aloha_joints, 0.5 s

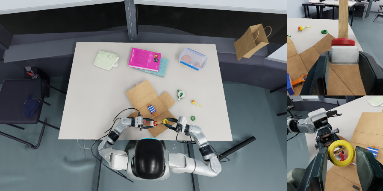R joints 15 -73 -8 -29 73 8 48, 210 -112 182, 34 93 -16, 89 -37 -27, 32. L joints -22 38 -33 -6 -35 -1 -55, 210 -32 98, -2 -100 -5, -100 2 3, 34. Camera 57 32 1079, 33 -1 -94, 2 -100 1
[-0.390, 0.661, -0.584, -0.102, -0.618, -0.023, -0.951, 0.41, 0.254, -1.279, -0.145, -0.500, 1.275, 0.140, 0.844, 0.39]

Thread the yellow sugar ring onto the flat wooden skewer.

[-0.390, 0.661, -0.584, -0.102, -0.618, -0.023, -0.951, 0.24, 0.255, -1.265, -0.145, -0.506, 1.283, 0.129, 0.847, 0.26]
